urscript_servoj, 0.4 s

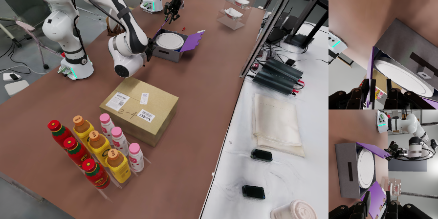R joints 21 9 -28 -140 77 91 121, 422 -313 231, -9 97 -20, -1 20 98, 30. L joints 48 53 -87 -145 -111 177 -37, 317 118 158, 1 -88 -48, 80 30 -53, 30. Camera 846 -1122 841, -22 55 -80, 90 44 6
servoj([0.3621, 0.1547, -0.4930, -2.4521, 1.3400, 1.5855, 2.1123]) # right
rq_move(166) # right
servoj([0.8336, 0.9302, -1.5248, -2.5258, -1.9445, 3.0898, -0.6450]) # left
rq_move(166) # left

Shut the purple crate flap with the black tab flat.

servoj([0.7534, 0.9405, -1.3996, -2.4352, -2.1707, 3.0475, -0.7485]) # left
rq_move(164) # left
